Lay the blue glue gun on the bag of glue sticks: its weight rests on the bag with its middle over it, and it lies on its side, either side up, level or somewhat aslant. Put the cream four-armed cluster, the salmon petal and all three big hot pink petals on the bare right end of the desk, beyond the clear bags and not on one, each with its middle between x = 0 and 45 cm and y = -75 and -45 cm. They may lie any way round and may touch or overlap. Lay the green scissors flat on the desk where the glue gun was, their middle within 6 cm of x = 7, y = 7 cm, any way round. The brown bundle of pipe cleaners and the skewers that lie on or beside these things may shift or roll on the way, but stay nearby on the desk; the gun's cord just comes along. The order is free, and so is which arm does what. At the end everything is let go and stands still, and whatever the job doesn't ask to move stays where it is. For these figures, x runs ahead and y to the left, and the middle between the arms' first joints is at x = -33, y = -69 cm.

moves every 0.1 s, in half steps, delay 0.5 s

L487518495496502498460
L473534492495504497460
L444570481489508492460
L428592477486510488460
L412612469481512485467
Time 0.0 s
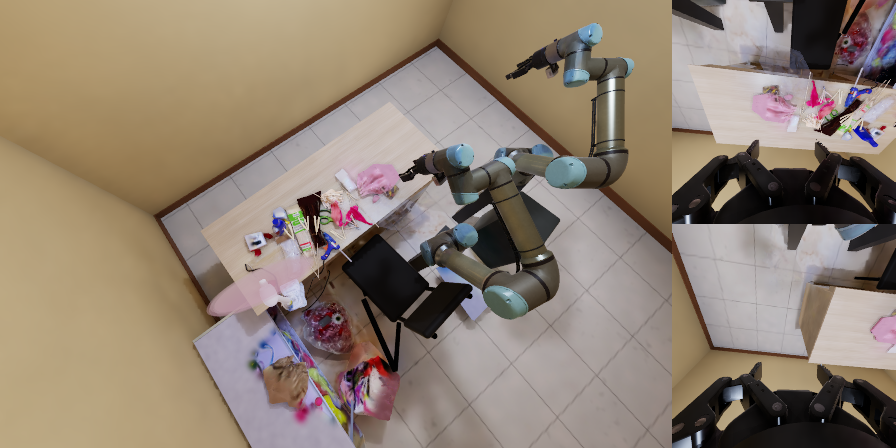C573 R704757516466587535427500431088 L574762392469589533427500431087

L411616470480514487473
L408618469480514487487
L408618469483514486500
L408616469481514485500
L407614470481514485500
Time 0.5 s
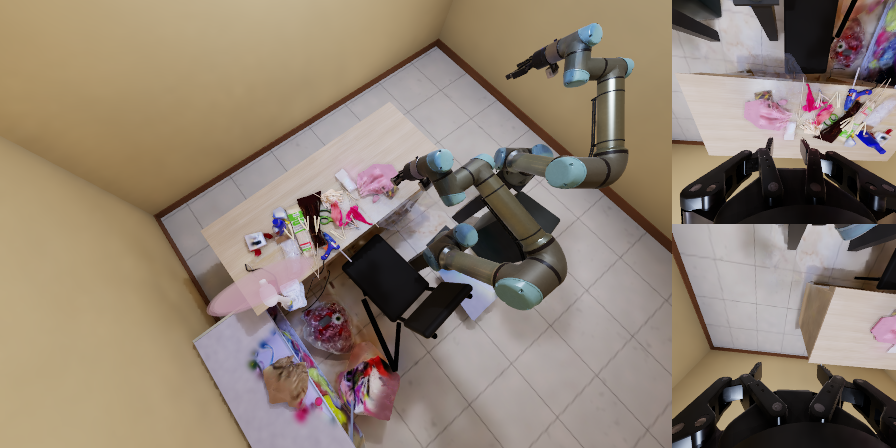C573 R704757516466587535427500431088 L561777388477594526423499436033

L410618472480514487500
L413622471480514487500
L423624474483512489500
L428626477487508491500
L448604483492506493500
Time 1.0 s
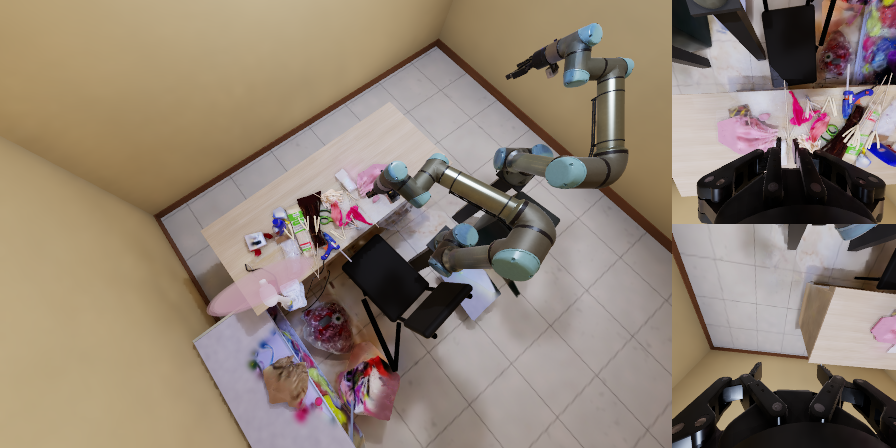C573 R704757516466587535427500431088 L540805381490599513416499445019

L461582488494504494500
L480538494
L490516497
hold
hold
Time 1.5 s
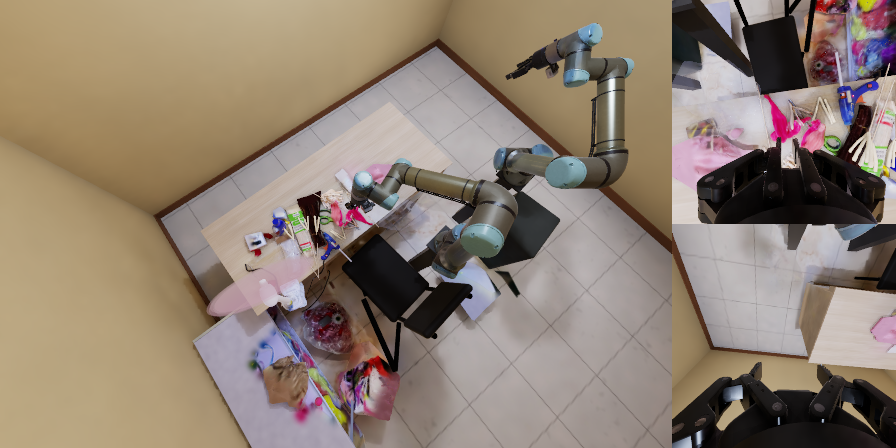C573 R704757516466587535427500431088 L523833376499600501412500452019

hold
L504518488
L510536478
L513564475
L509576482
L505572491
L503556495
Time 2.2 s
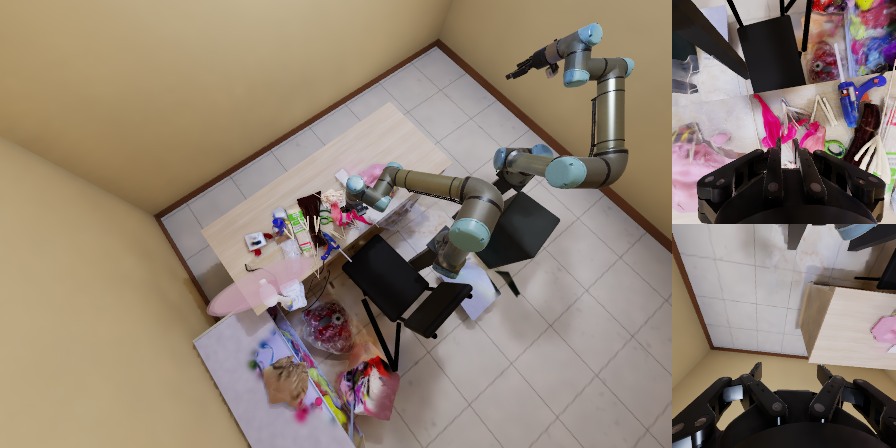C573 R704757516466587535427500431088 L521838375500600500412500453019

L501542498
L503538499
L503524499500498500480
L503512499500498500480
L503502499500500500481
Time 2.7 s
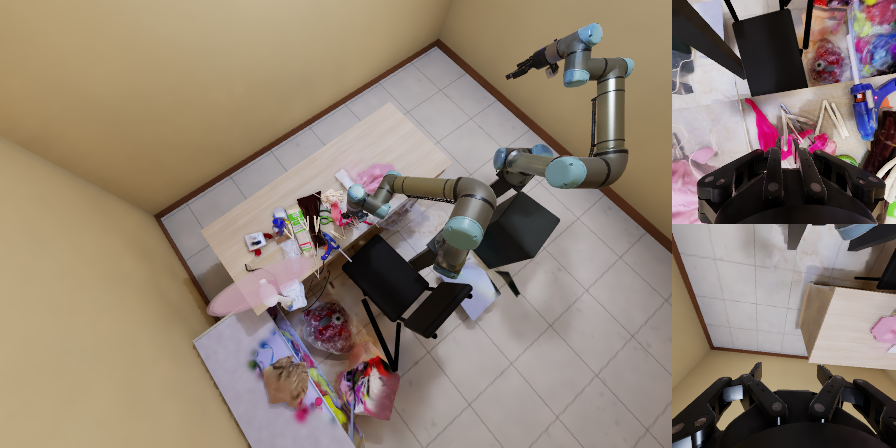C573 R704757516466587535427500431088 L523852371500600500412500453019

L501502498500500500493
L501502498500500500493
L500502500500500500494
L503488499
L503476499
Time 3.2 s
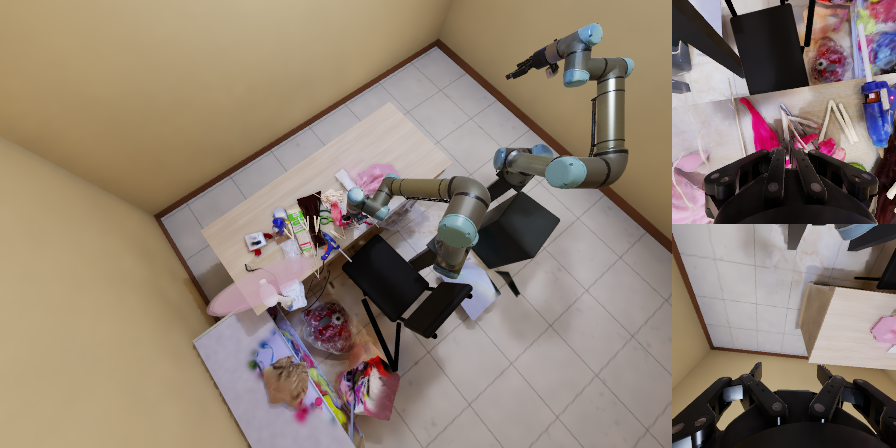C573 R704757516466587535427500431088 L523857371500600500412500452006

L502448501
L499432502
L499430502
L500444500
L502470501
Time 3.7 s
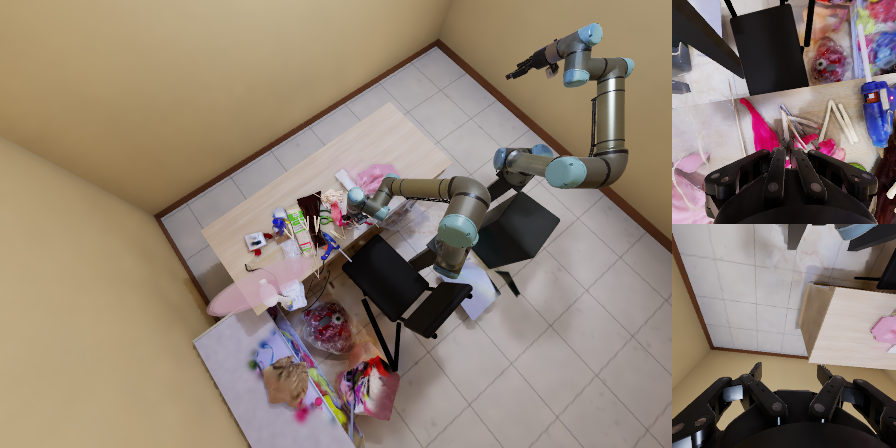C573 R704757516466587535427500431088 L523855371500600500412500453006

L502486501
hold
hold
hold
L517488518
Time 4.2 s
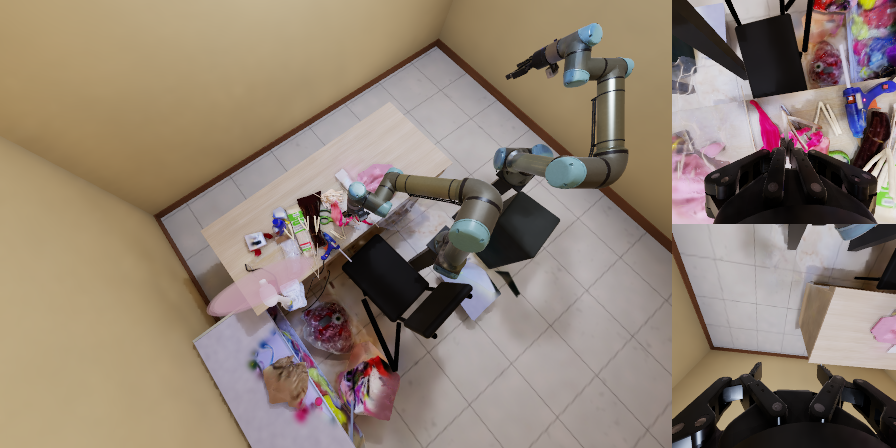C573 R704757516466587535427500431088 L523842371500600500412500453006

L537474536
L570460565
L591456581
L606466598
L610478600
L611492603
L611498601
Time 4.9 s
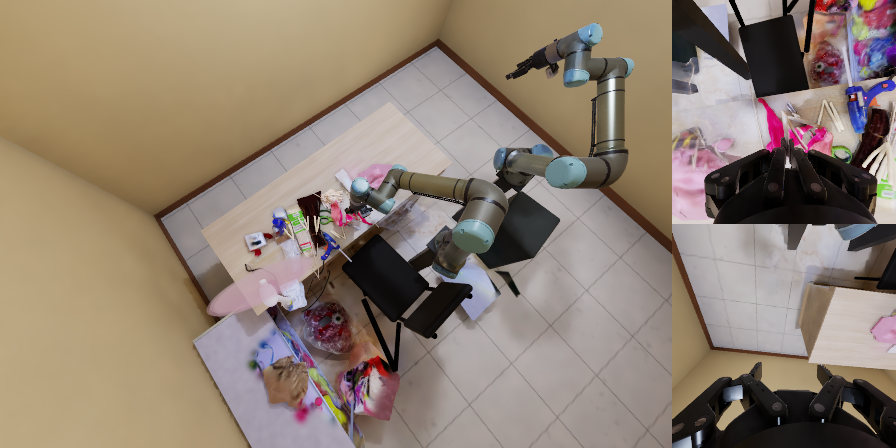C573 R704757516466587535427500431088 L529838377500600500412500453006

L611504603
L611504603
L611502603
L611502601
L611502603
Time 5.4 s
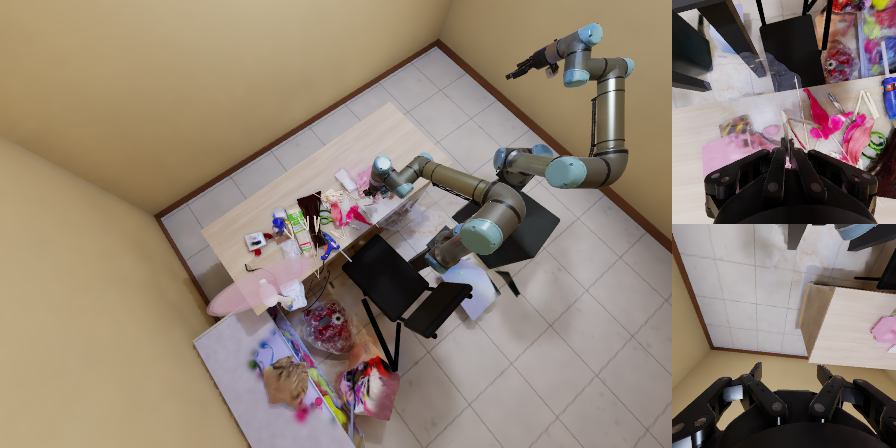C573 R704757516466587535427500431088 L554833400500600500412500453006

L611504603
L611504605
L612504604
L607518601
L604534597
